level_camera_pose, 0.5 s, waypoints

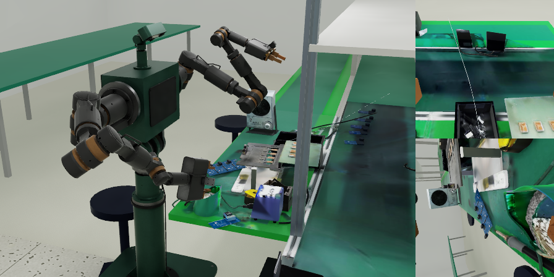R 7 709 1526, 53 36 77, -19 93 -31, 72. L 313 381 2032, 87 37 -32, -34 -1 -94, 72. Camera 857, 0 34 94, 100 0 0
R502677631553536577481593469072 L578595758587537468466499406072

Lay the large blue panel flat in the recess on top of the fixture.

R493687605574541553467591476072
